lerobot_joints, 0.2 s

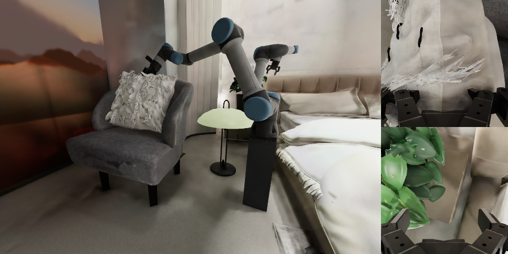R joints -286 -72 62 -91 -69 -38, 32 -949 827, 29 -27 -92, -89 -43 -15, 85. L joints -191 -61 71 -124 -61 -7, 804 344 712, 44 40 -80, 13 -91 -39, 16. Camera -26 1219 664, 45 -86 -24, -88 -47 0
{"right_j1.pos": -285.8, "right_j2.pos": -71.7, "right_j3.pos": 62.0, "right_j4.pos": -91.5, "right_j5.pos": -69.3, "right_j6.pos": -37.7, "right_grip.pos": 100, "left_j1.pos": -191.4, "left_j2.pos": -61.1, "left_j3.pos": 71.5, "left_j4.pos": -124.2, "left_j5.pos": -61.4, "left_j6.pos": -7.1, "left_grip.pos": 19}

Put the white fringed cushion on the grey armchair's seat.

{"right_j1.pos": -285.8, "right_j2.pos": -71.7, "right_j3.pos": 62.0, "right_j4.pos": -91.5, "right_j5.pos": -69.3, "right_j6.pos": -37.7, "right_grip.pos": 100, "left_j1.pos": -191.7, "left_j2.pos": -61.0, "left_j3.pos": 71.4, "left_j4.pos": -123.8, "left_j5.pos": -59.9, "left_j6.pos": -6.7, "left_grip.pos": 0}
